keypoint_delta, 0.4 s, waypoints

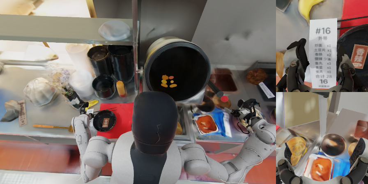R 617 804 432, -40 25 88, 91 1 41, 121. L -402 1089 477, -12 81 57, 99 6 11, 57. Camera 1331, 1 84 54, 100 -1 0

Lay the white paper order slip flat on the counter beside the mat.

L445569480490501498500501494
